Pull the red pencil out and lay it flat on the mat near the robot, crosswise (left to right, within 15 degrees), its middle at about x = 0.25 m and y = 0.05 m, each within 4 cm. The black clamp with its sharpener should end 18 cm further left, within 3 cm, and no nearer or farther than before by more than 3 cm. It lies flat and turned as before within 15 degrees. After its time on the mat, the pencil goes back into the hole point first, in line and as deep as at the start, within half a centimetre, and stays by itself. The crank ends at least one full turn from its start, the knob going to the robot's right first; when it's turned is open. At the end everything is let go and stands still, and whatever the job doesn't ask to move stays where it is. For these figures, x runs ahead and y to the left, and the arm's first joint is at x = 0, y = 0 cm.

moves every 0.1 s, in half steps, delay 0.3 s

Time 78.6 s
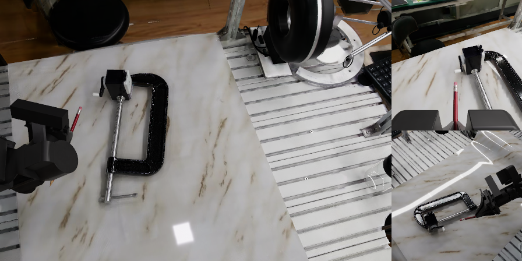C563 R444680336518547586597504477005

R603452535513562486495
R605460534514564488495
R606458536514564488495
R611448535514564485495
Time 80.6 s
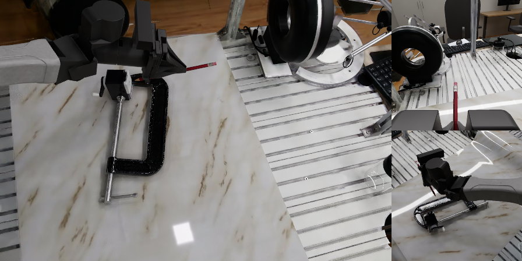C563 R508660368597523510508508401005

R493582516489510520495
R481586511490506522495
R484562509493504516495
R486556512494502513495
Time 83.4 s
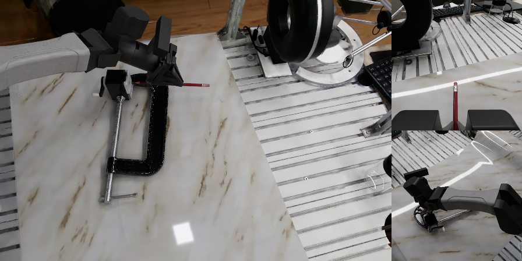C563 R505687376589545495495499400005

hold
R497502499502498503495
R493506500501498506495
R491508501501498506495
R490506499501500509495
R493502500
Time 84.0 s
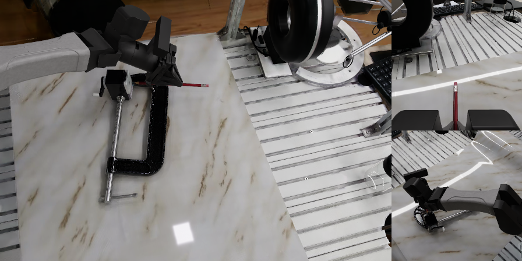C563 R505688376588547496496498400005

R496500500
hold
hold
hold
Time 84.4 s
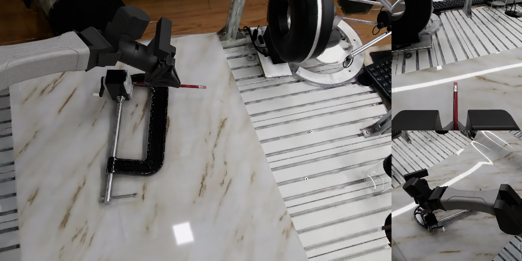C563 R503689376587550496496498400005

hold
hold
R497502502
R491504501500500504495
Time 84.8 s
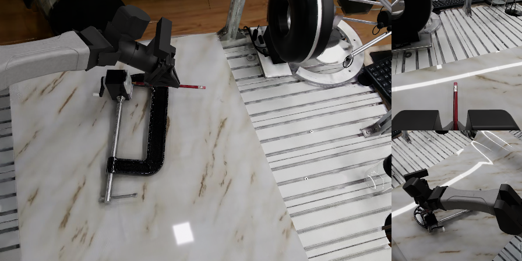C563 R503689376586550496496498400005

R487508501501500506495
R484512500501500509495
R488506503501500506495
R490502503
R495498503
R498496504
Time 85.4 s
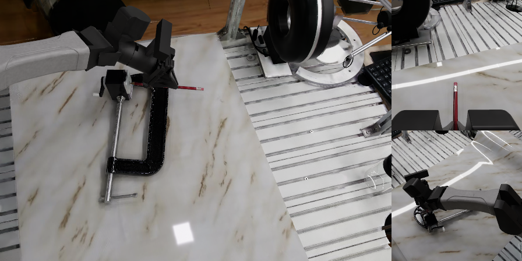C563 R502691376585553496496499400005

R498494504
R498494504
R499494503
R499494503
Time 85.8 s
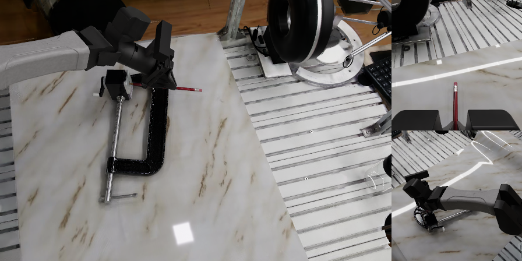C563 R501691376584554496496499400005

R500494500
R500494500
R502494499
R502496499
R502496499
R502496499
R500496500
R500496500
R502496499
R502496499
R500496500
R500496500
R500496500
R500496500
R502496499
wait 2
R496502500499500503495
R488508500500500507495
R482512501501500509495
R478512501500500512495
R476510502501498513495
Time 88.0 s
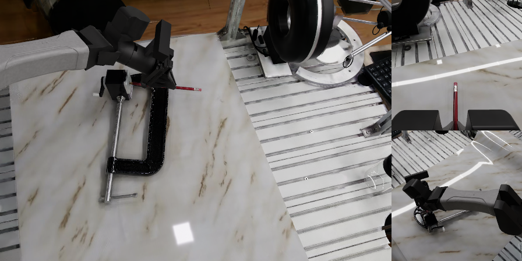C563 R500692376584554496496499400005

R474508503500498516495
R475504505501498513495
R471504503499498514495
R471506503499500514495
